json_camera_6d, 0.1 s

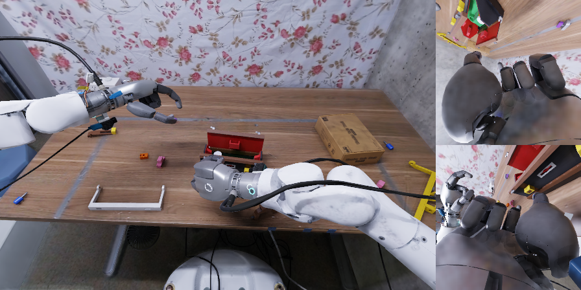R -15 80 612, -2 -23 97, 99 10 5, 39, tips -43 -136 237, -42 -186 237, -13 -138 139, 5 -143 129, 24 -149 124. L -122 -86 616, 69 54 49, 13 -75 64, 47, tips -60 140 227, -60 197 227, -25 148 130, -6 153 123, 13 163 111. Camera 617, -1 -69 -73
{"right": {"position": [-0.015, 0.080, 0.612], "rotation": [0.108, -0.967, -0.229, 0.994, 0.100, 0.046], "gripper": 0.039, "thumb": [-0.043, -0.136, 0.237], "index": [-0.042, -0.186, 0.237], "middle": [-0.013, -0.138, 0.139], "ring": [0.005, -0.143, 0.129], "little": [0.024, -0.149, 0.124]}, "left": {"position": [-0.122, -0.086, 0.616], "rotation": [-0.714, 0.379, 0.589, 0.131, -0.754, 0.643], "gripper": 0.047, "thumb": [-0.060, 0.140, 0.227], "index": [-0.060, 0.197, 0.227], "middle": [-0.025, 0.148, 0.130], "ring": [-0.006, 0.153, 0.123], "little": [0.013, 0.163, 0.111]}}

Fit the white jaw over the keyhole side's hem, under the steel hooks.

{"right": {"position": [-0.015, 0.080, 0.612], "rotation": [0.109, -0.967, -0.230, 0.994, 0.101, 0.047], "gripper": 0.042, "thumb": [-0.043, -0.137, 0.237], "index": [-0.041, -0.185, 0.237], "middle": [-0.013, -0.139, 0.139], "ring": [0.005, -0.144, 0.129], "little": [0.024, -0.149, 0.124]}, "left": {"position": [-0.152, -0.062, 0.623], "rotation": [-0.745, 0.370, 0.555, 0.111, -0.752, 0.650], "gripper": 0.044, "thumb": [-0.059, 0.141, 0.226], "index": [-0.060, 0.196, 0.227], "middle": [-0.025, 0.148, 0.130], "ring": [-0.006, 0.153, 0.123], "little": [0.013, 0.163, 0.111]}}
